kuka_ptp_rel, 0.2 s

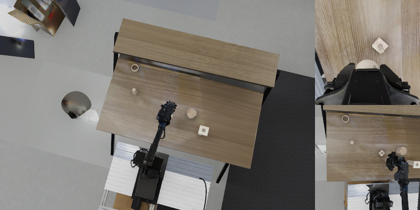R joints -5 -6 30 2 67 -89, 248 -30 105, -2 -1 -100, 99 -16 -2, 40. Camera 10 -38 1368, 21 6 -98, 22 -97 -1

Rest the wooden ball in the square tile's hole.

PTP_REL {A1 -11.24, A2 -0.04, A3 -2.45, A4 -0.41, A5 3.57, A6 -10.89}
GRIP(29.6)
